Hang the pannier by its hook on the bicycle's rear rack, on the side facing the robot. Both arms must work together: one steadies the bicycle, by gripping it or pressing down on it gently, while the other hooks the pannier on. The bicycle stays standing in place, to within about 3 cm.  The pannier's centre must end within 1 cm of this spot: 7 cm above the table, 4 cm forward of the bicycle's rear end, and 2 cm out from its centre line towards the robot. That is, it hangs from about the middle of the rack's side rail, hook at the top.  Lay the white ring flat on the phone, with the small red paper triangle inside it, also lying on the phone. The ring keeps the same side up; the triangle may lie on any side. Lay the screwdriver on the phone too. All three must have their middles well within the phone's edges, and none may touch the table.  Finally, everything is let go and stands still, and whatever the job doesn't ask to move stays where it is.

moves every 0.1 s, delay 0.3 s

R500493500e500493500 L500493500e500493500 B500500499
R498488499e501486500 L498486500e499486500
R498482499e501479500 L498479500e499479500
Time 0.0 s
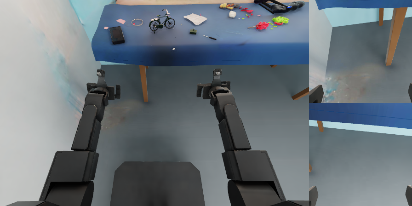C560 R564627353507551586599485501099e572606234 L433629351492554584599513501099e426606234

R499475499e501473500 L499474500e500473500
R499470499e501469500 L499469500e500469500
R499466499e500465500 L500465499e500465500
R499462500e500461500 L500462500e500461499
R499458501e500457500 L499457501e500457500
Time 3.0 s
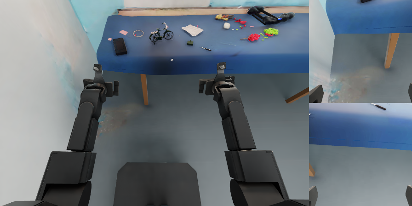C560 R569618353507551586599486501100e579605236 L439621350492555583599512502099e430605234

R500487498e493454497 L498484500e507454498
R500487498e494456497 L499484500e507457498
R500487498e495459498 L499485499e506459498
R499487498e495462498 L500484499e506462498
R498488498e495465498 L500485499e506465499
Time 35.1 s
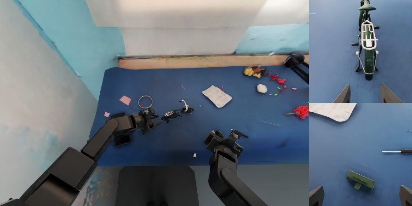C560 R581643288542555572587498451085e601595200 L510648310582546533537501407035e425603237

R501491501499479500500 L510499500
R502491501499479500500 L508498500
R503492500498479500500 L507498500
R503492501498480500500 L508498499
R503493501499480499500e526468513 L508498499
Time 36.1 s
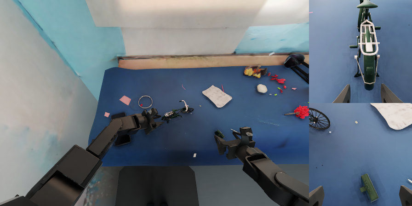C560 R580638288482560578597500523085e634566208 L512650311582546533537501407035e427603239

R510501505499481498500 L508497499
R510502505499481497500 L508497499
R511501507500481496500 L508497499
R510501507500481496500 L508497499
R511501507501481496500 L507498499
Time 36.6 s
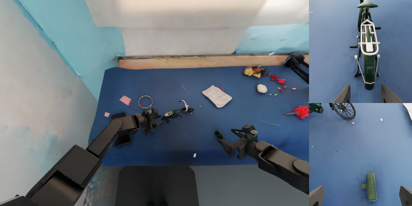C560 R581639287455562564583502556085e641555217 L512650311582546533537501407035e427603239

R511501508501482496500 L506498499
R511502508500482496500 L505498499
R509502508501482497500 L506498499
R510502509501482497500 L506498499
R507503509500482497500 L506498499
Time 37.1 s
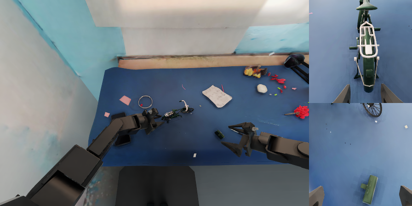C560 R581639288437564544557500582085e643551225 L513650311583546533537500407035e428603239

R506502511501482497500 L506498499
R501502510501482499500 L506498499
R500503509500482499500 L504499499
R500503510500482499500
R500502511500482499500
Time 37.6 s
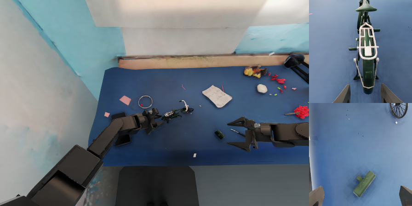C560 R585640289429567520525497597085e642551234 L513650311583545533537500407035e428604239

R499503509500481499500
R499503508501481499500
R498502507500481499500
R497502507500481498500
R497502507500481498500
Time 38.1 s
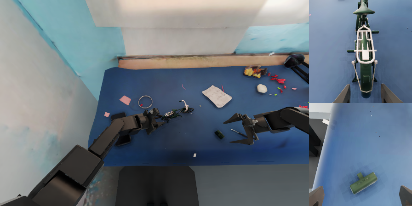C560 R585642291427568494489497599085e638554246 L514650311583545533537500407035e428604239

R497502506500480499500
R498503505500482499500
R498502506500485498500
R498505505500489498500
R497507507501492499500
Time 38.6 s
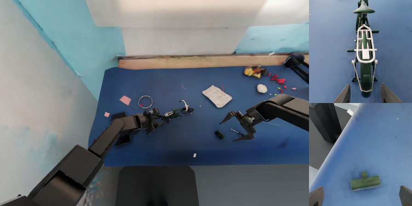C560 R585643292435570469456499590085e633554259 L514650311583545533537500407035e429604239

R496511504500496499500
R495511502
R496510501
R497508500
R497508498
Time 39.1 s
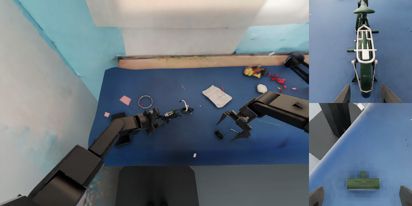C560 R584647293441570460444499583085e629556266 L514650311583545533537500407035e429604239

R497507497
R496507498
R496508497
R496507498
R497504498
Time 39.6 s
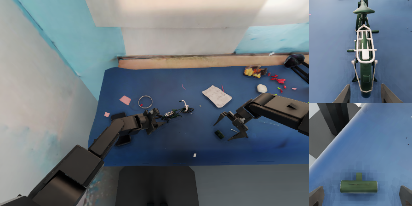C560 R583650293441570461444499583085e627558267 L514650311583545533537500407035e429604239

R498501500
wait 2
R499501500500499500495 L500499500500499500495
R499501500500499500495 L500499500500499500495
R499500501501499500492 L501498499499500500492
R499500501501499500492 L500498500500500500492
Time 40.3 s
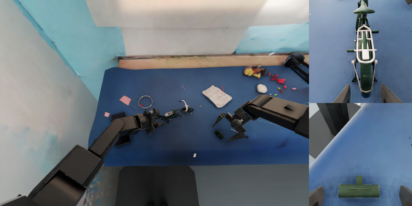C560 R582652292441570460444499583084e626559267 L514650311583545533537500407034e429604239

R499499500500499500492 L500497501500500499492
R499499500500500500492 L500498500500500499492
R500500500500500500492 L499499500500499500492
R500499500500499500492 L499499500500500500493
R500499500500499500492 L500498499500500500495
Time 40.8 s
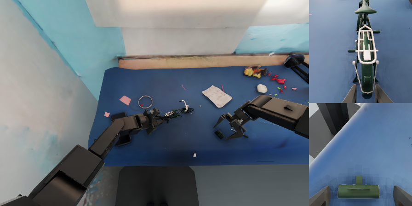C560 R582652292441570461443499582069e626559267 L514650311583545533537500407019e429604239

R500500500500500499492 L499499500500500500495
R500500501500500499492 L500498499500500500495
R499499501500499500492 L499499500500500500495
R499499501500499500492
R499499501500499500492
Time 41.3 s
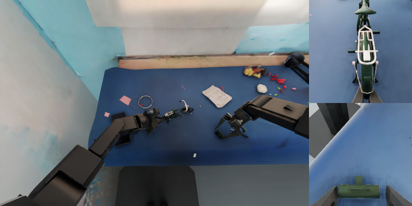C560 R582652292441571461443499582053e626559267 L514650311583545533537500407004e429604239

R499499501500500500492
R500499501500500500492 L499499499499500500506
R499499501501500500495
R500499501501500500495
R501491498500499500506
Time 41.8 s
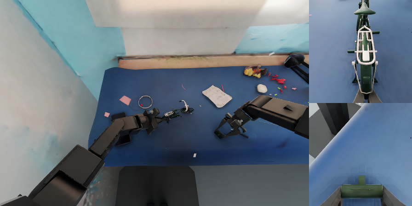C560 R582652292441570460443499582041e626559267 L514650311583545533537500407004e429604239

R502483495
R498470494
R497462494
R491467501502504501500
R485475507503510502500
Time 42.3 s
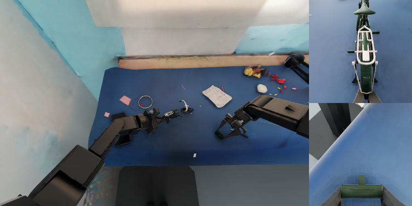C560 R582650290442570459443501582041e627558266 L514650311583545533537500407004e429604239

R482483506503514502500
R485487500501517501500
R485487502501518501500
R483486506501517501500
R481487506501517501500
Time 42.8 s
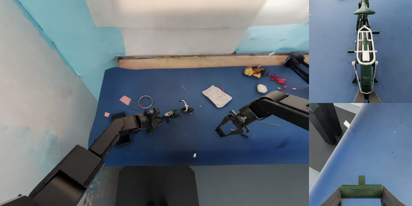C560 R577640291436571471459500591041e633555258 L514650311583545533537500407004e429604239

R479488506502517501500
R478489504502517501500
R477488505502517501500
R477488504501516501500
R476488503501516502500e498511478
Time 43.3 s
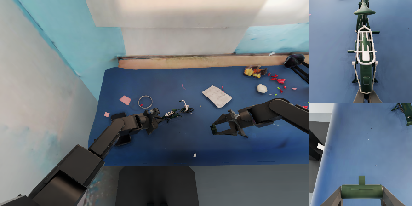C560 R568637294430571495494501600041e635560246 L514650311583545533537500407004e429604239

R476489502502516502500e497513477
R472488502502517503500
R469487500502516503500
R469486501502516503500
R465487500501516503500
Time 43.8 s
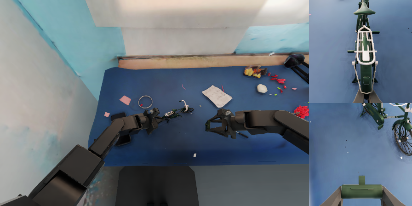C560 R562635297434573520529500596041e635565235 L514650311583545533537500407004e429604239

R461486501502516504500
R458486501502516505500
R461487500502516503500
R463488500503516503500
R462488500503517504500
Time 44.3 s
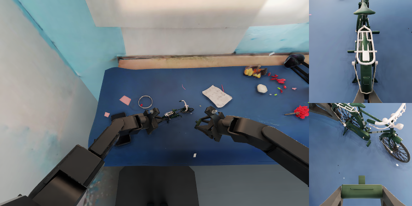C560 R550634299445573541560499580041e628576227 L514650311583545533537500407004e429604239

R464491499501517504500
R464491499501517504500
R471491500502515503500
R474492500501513503500
R481494500501510502500
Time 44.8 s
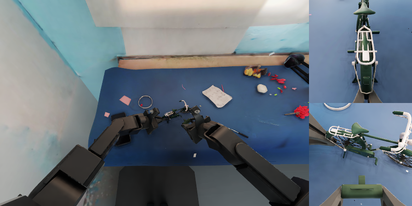C560 R537634301463572559583498555041e611592218 L514650311583545533537500407004e429604239

R483493501501508503500
R487497502501504501500
R486498504
R489499506
R491500507
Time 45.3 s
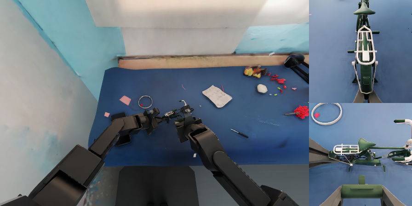C560 R529632301474570567593499537041e595601214 L514650311583545533537500407004e429604239

R493498509
R494498510
R495499511
R496499509
R496498506
